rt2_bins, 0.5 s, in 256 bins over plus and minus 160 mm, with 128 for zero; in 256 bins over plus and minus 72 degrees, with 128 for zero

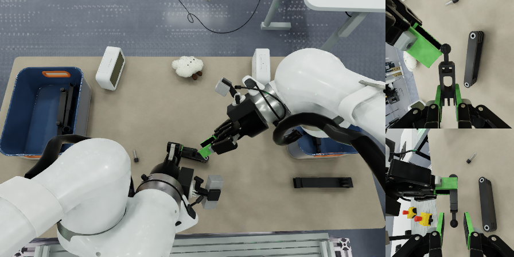R 448 -52 137, -35 77 -54, 67 -19 -72, 35. L 444 20 123, 66 -18 -73, -72 12 -69, 21. Camera 300 3 717, 33 -4 -94, -2 -100 3

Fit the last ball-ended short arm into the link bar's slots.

0 128 128 128 128 128 128 159 127 123 128 131 125 124 254
